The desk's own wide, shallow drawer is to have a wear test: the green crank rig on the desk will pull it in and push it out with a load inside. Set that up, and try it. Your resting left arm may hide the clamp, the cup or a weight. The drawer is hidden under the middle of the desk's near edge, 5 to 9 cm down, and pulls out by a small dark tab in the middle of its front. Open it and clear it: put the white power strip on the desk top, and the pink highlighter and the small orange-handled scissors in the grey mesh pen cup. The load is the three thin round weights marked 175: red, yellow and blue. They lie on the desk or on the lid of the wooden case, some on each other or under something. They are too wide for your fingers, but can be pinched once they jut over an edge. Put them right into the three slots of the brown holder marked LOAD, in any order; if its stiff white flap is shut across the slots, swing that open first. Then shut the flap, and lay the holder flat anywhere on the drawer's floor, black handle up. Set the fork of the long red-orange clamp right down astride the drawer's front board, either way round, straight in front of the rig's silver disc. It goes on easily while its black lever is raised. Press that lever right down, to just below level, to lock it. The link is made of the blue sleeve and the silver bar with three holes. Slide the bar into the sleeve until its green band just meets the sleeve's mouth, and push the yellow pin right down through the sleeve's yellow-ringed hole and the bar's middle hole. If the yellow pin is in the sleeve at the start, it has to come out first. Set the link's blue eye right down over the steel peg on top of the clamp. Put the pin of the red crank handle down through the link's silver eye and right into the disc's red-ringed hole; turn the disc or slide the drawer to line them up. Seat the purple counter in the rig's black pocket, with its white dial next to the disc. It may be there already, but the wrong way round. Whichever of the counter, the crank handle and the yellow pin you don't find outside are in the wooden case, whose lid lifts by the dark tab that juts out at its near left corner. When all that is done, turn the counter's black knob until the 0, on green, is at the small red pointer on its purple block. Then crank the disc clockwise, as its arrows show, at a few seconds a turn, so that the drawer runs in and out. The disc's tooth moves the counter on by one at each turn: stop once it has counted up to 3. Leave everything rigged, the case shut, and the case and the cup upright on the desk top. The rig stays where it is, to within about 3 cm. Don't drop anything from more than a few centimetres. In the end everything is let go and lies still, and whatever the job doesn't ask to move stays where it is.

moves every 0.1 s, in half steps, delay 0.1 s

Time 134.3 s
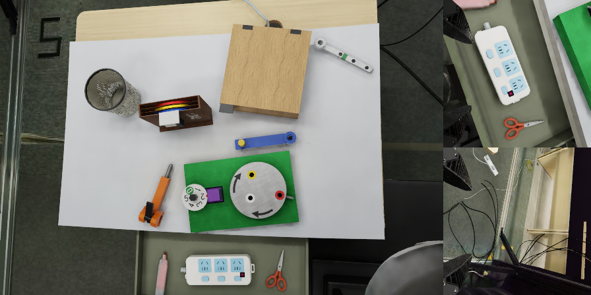C578 R638668334479557579597500525093e623629203 L458717182513593535591503459090e449572155

L496504522497538503500
L495502526497538503500
L497502526497540503500
L499504525499540504500
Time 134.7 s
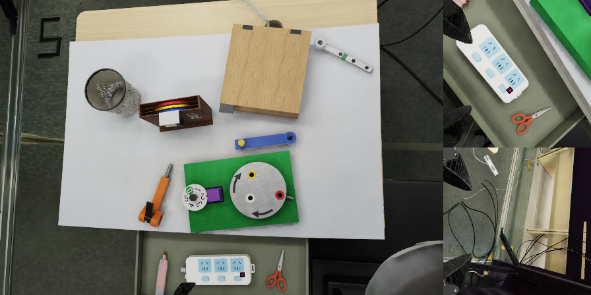C578 R638668334479557579597500525093e623629203 L457718186520594528576503435090e443572161

L500504523498538501500
L502504521498538501500
L500504523497540503500
L502504521497540503500
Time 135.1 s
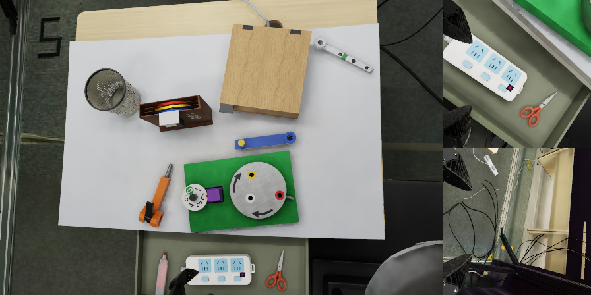C578 R638668334479557579597500525093e623629203 L457719190524595518552503415090e436572169

L502502523498540501500
L500502521498538501500
L500502515499522502500e492502514
L503502513499520502500e495502511
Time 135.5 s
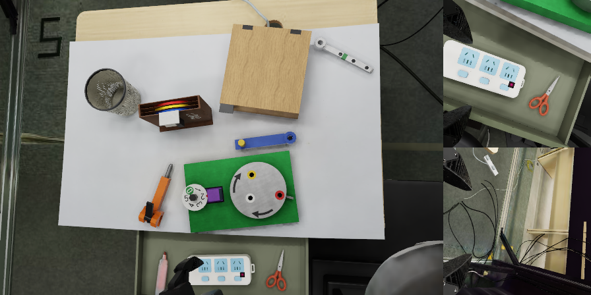C578 R638668334479557579597500525093e623629203 L456720193526596512534502406090e432572175

L501502513498524501500
L501502519499524502500
L500502515499524502500
L503502511498524501500
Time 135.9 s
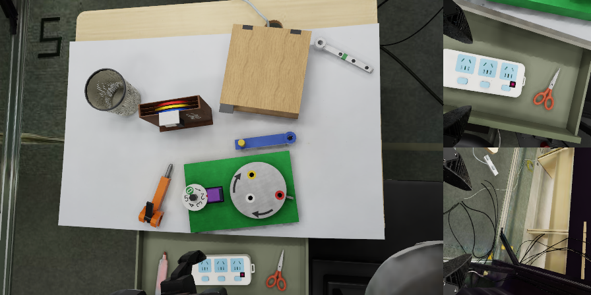C578 R638668334479557579597500525093e623629203 L456721194526596505516501401090e430573179

L500502515498524501500
L503500513500518500500
L502500507500508500500
hold
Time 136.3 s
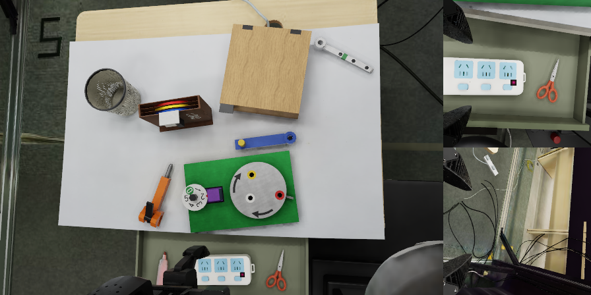C578 R638668334479557579597500525093e623629203 L456721196526597502506500400090e428573182

hold
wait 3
L501524496
L504542495
L505544491
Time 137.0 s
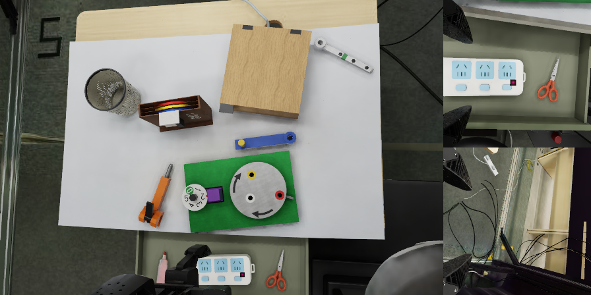C578 R638668334479557579597500525093e623629203 L457725196526597501505500400090e430576182

L504526495
L503522497
L502524499
L504524499
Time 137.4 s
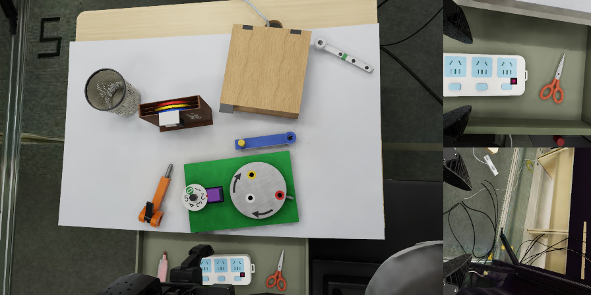C578 R638668334479557579597500525093e623629203 L457730195526597501506500400090e432582180

L502514499
L502510499
L501512498
L501514498
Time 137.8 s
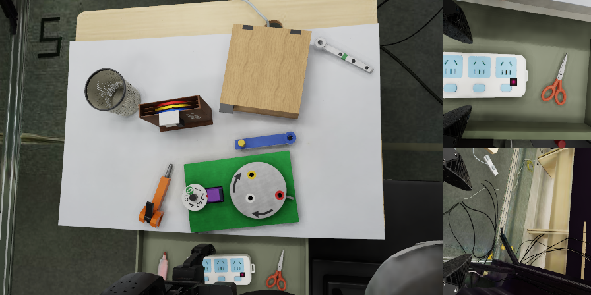C578 R638668334479557579597500525093e623629203 L458733195526597502506500400090e434585180

L501512498
L503512497
L503512497
L502508499
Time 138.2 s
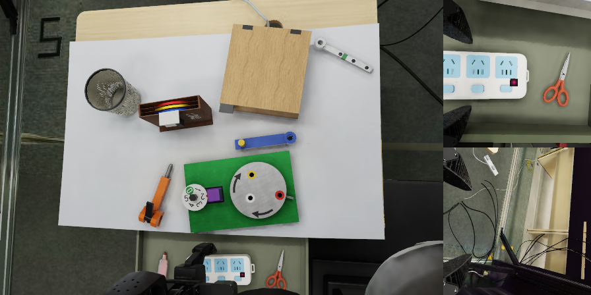C578 R638668334479557579597500525093e623629203 L458735195526597502506500400090e435587180

L501504498500500500465
L501502498500500500465
L501500496500500500470
L502500499500500500486
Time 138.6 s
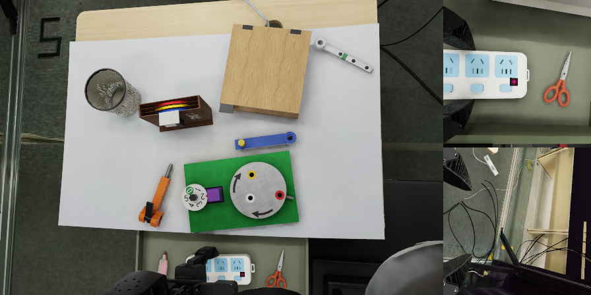C578 R638668334479557579597500525093e623629203 L458736195526597501505500400070e434586180

L501500498500500500486
L501500498500500500486
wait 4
L501460498
L502422501
L501402502
L499402504
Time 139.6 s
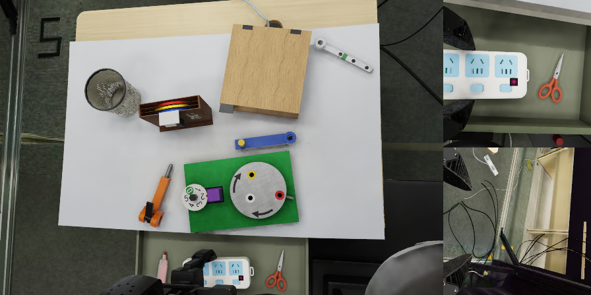C578 R638668334479557579597500525093e623629203 L458723195525597502506500400070e430576182

L483406524497500503490
L467412545492500508490
L456420569491500510490e495428496
L447424578493498510490e508444473
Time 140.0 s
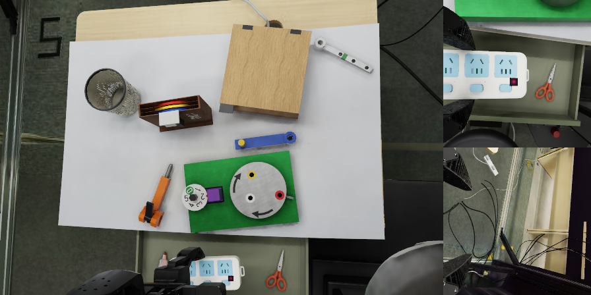C578 R638668334479557579597500525093e623629203 L452706201521598495507494400070e425559186

L438426586494494513490
L440426587494496515490
L445426586494496513490
L445428584494496513490
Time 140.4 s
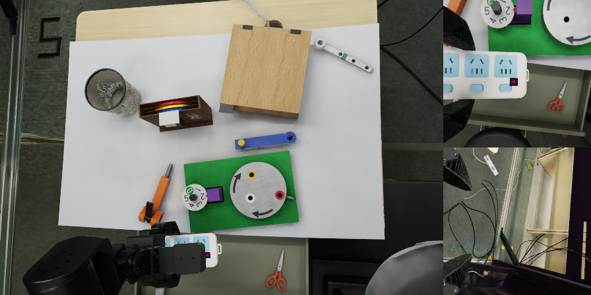C578 R638668334479557579597500525093e623629203 L441691216512599489511487401070e426551182

L440426581494496515490
L440422579494496515490
L444422553495492509490
L448424529498488501490
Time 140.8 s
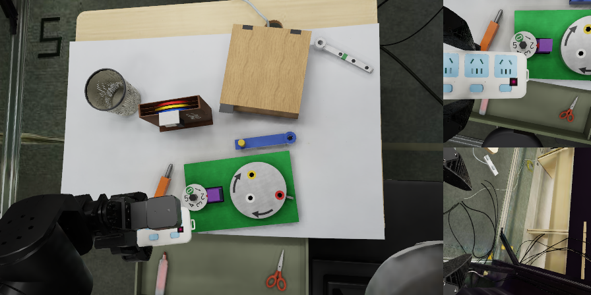C578 R638668334479557579597500525093e623629203 L429676229505598482516482403070e427548180

L456438502503480490490
L460450493509474482490
L464456471508470477490e534500445
L465456463508470477490e533506449
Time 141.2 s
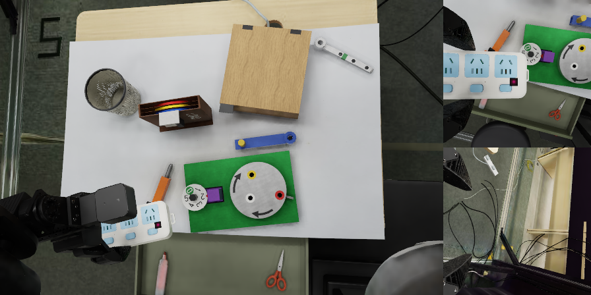C578 R638668334479557579597500525093e623629203 L423665226520597487528481406070e432546173

L468460458509468476490
L469464454509468476490
L470474458507470477490
L471484463507470477490
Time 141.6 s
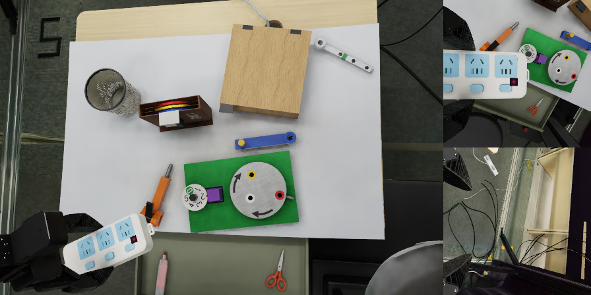C578 R638668334479557579597500525093e623629203 L419657218540592498544479413070e436548166

L468500481509472484490
L460514487507472490490
L467534514504480499490
L470552533502488507490
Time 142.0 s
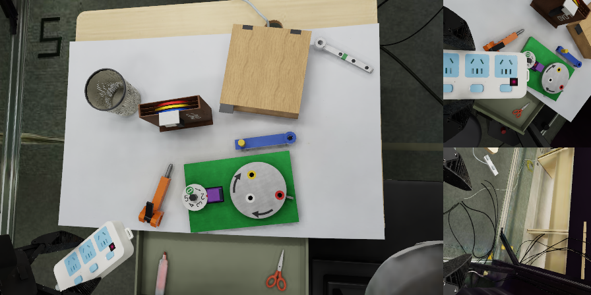C578 R638668334479557579597500525093e623629203 L412660215545588511559479422070e436553166

L478554548504494509490
L484536529500496506490
L487536530501496504490
L480548540502494509490
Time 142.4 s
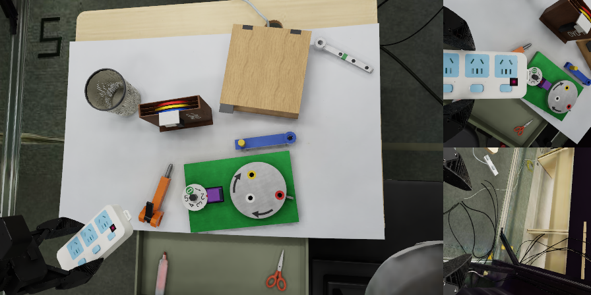C578 R638668334479557579597500525093e623629203 L408669222540591513563483424070e433558170

L482554549502494509490
L491534533
L489536532501498504490e492530521
L480548540500494508490e490536526
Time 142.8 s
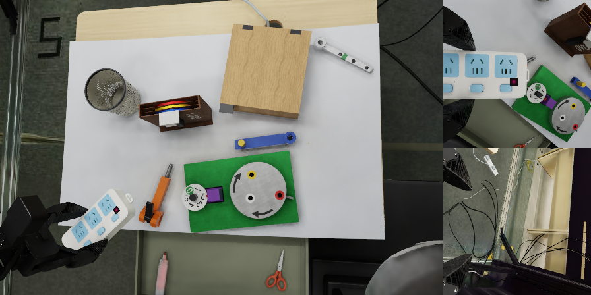C578 R638668334479557579597500525093e623629203 L404678228535593514566487426070e430563175

L481554551502494509490
L490534537
L487536532501496504490
L480548540502494507490
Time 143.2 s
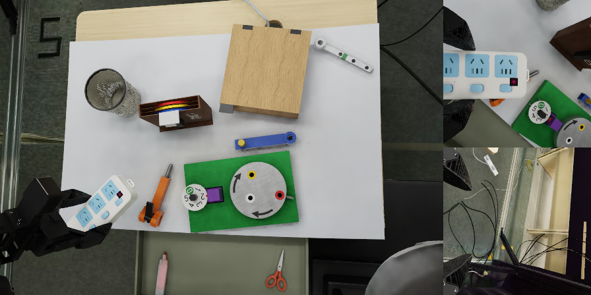C578 R638668334479557579597500525093e623629203 L401687236529594516569491429070e428569180

L482554549502494509490
L488536534500496506490
L488536534501498504490
L480546540500494506490
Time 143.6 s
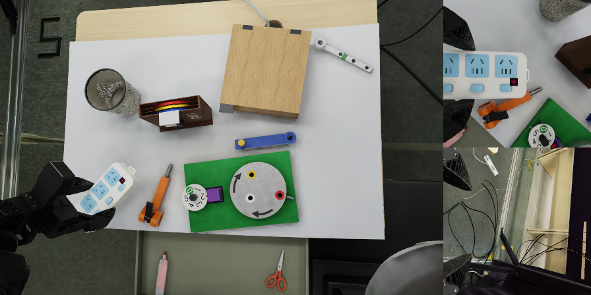C578 R638668334479557579597500525093e623629203 L398696243524596518572495431070e427575187

L481550545502494509490
L488534536502498507490
L491532524501498502490
L489530524501498502490
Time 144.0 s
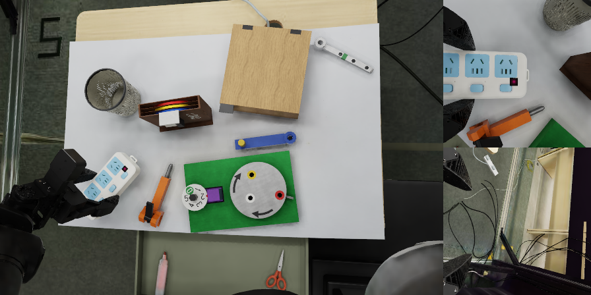C578 R638668334479557579597500525093e623629203 L395706249519596519574498433070e427582195

L492528521501498504490
L495522519
L496518513
L498514508
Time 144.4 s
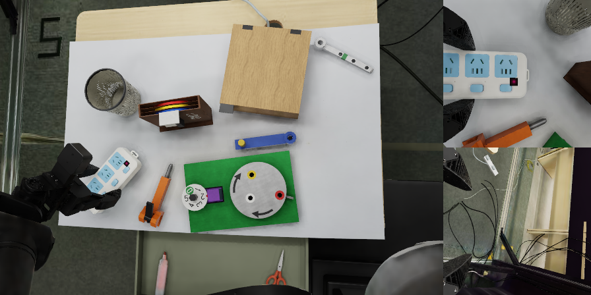C578 R638668334479557579597500525093e623629203 L394710252517597519575500434070e428586198

L498512506
L499512504
L499510504
L499510504
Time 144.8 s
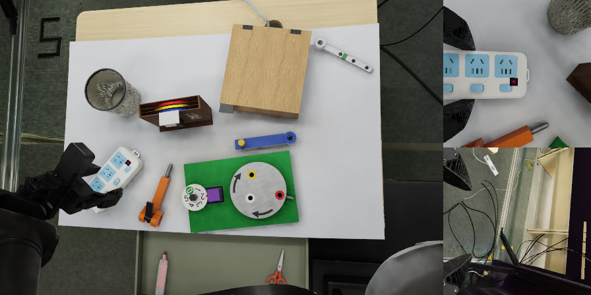C578 R638668334479557579597500525093e623629203 L393713252517597519575500434070e429589199

L499510504
L501508504
L501502504
hold
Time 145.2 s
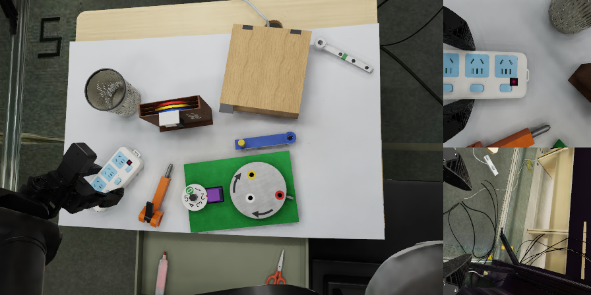C578 R638668334479557579597500525093e623629203 L393714253517597519575500434070e429591200

L500500500500498500521
L500500500500498500521
L501500502500500500517
L501500504500500500507
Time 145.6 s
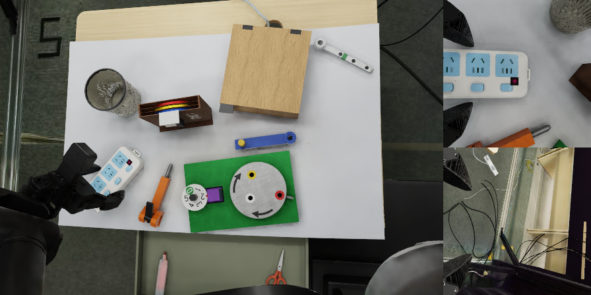C578 R638668334479557579597500525093e623629203 L393714252517597519575500434088e429591200

hold
hold
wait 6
L496454493
L492408485
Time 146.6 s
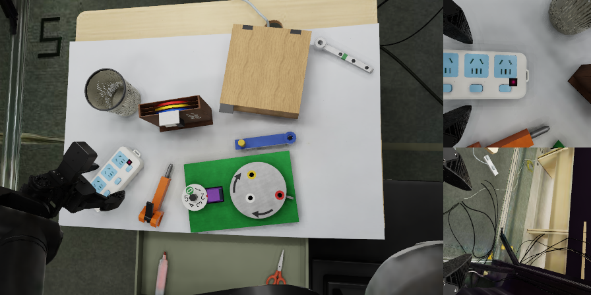C578 R638668334479557579597500525093e623629203 L393709252518597519576499435090e428585197

L499412475499514502500
L514440465499526502500
L528466454500534500493
L534476453501536498493
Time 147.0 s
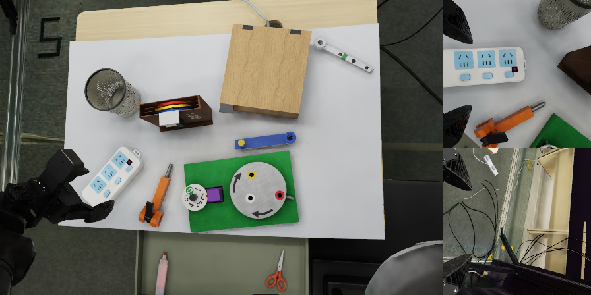C578 R638668334479557579597500525093e623629203 L396698246520597517564500423089e425574192

L536482452499536498490
L536482454498536499493
L538482455500536500491
L538480455501536498494
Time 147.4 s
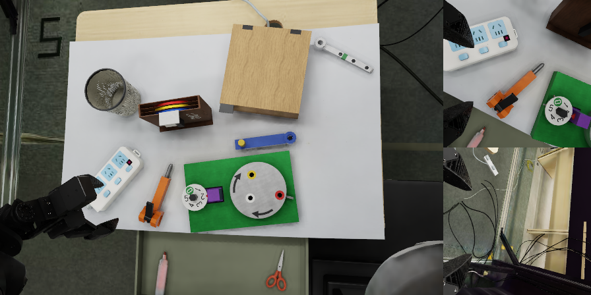C578 R638668334479557579597500525093e623629203 L405694237524597510540499408078e425569187

L538480455501536498492
L537482456500536500494
L537482456500536500492
L537480458501536498494
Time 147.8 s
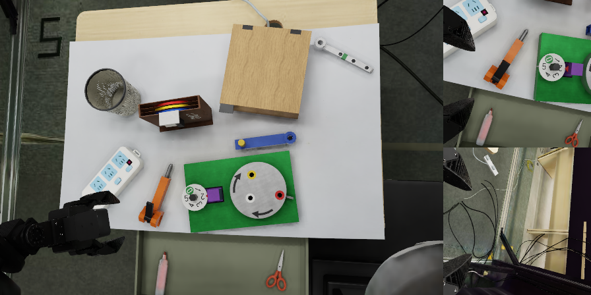C578 R638668334479557579597500525093e623629203 L414690226527596501510498401068e427564182

L537480456501536498492
L537480456500536500494e512484472
L541482459500536500492e512488472
L541486464501536498494
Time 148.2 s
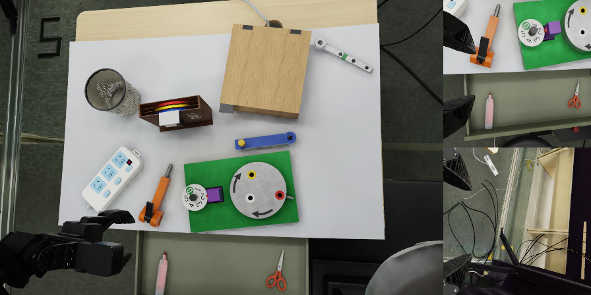C578 R638668334479557579597500525093e623629203 L420687218526596494486498401061e428561178

L542490468501536498492
L542492470501536498494
L549498474501536498492
L553502475501536498495
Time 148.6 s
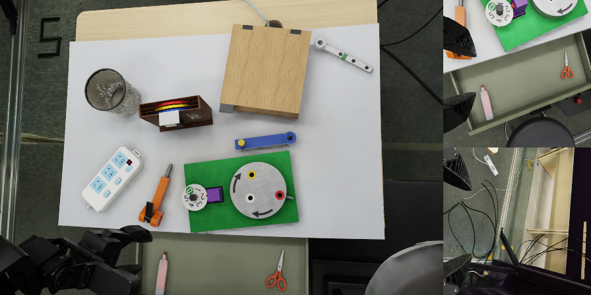C578 R638668334479557579597500525093e623629203 L429687211524596487459498409052e429559176

L562510478499536496494
L569518478499538498500
L570526487499536498495
L574530494499534496500
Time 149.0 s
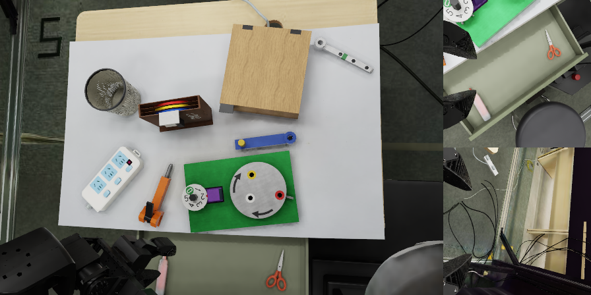C578 R638668334479557579597500525093e623629203 L441690207520596480437497423046e429559176

L549520497501524498500
L551522498501524498500
L555530497501530498500
L552522498499524496500
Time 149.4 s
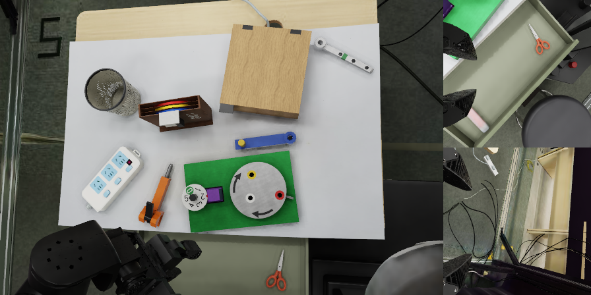C578 R638668334479557579597500525093e623629203 L451696207516596477422498437044e427563181

L551524498499522498495
L557532497498530499495e489536540
L551522496499524498500e493530533
L551522498499524496500
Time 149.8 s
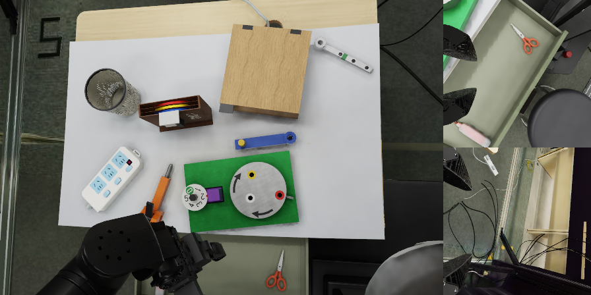C578 R638668334479557579597500525093e623629203 L461701206513596474413498451040e425569188

L555530495499530498500
L547524495499524498500
L549524495499524498495
L557530497500530500495
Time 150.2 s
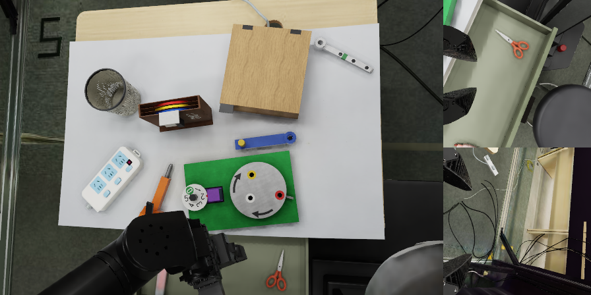C578 R638668334479557579597500525093e623629203 L470706206508595471405498469039e425577195

L550524500501522498500
L554526499499522496500
L554534499498530499500
L554526501499520498500
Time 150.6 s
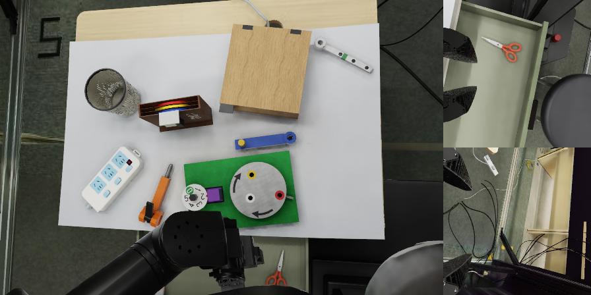C578 R638668334479557579597500525093e623629203 L480712205501595469401498489035e430589194

L551524502501518496495
L544528500501524498495
L551524496499522498500
L531514500498512499500
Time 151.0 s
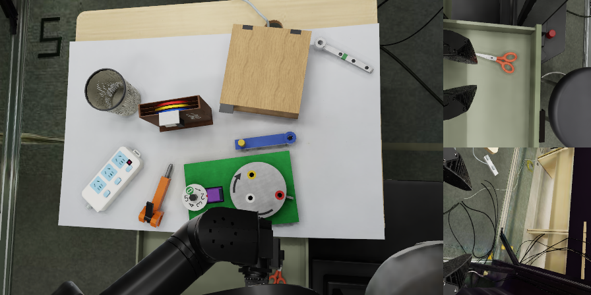C578 R638668334479557579597500525093e623629203 L489717205498595470400499505031e437600194

L525512499499510498500
L521514500500512500500
L524514496500510500500
L521510498499508498500
